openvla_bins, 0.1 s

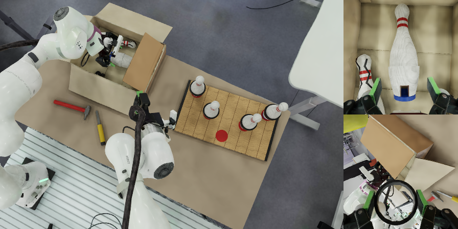R -130 -55 1065, -30 -67 68, -18 74 65, 72. L -254 -267 1268, 40 28 87, -31 94 -16, 82. Camera 1262, -1 -17 -99

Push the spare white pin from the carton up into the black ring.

128 128 128 128 128 128 97 129 129 130 128 128 128 252
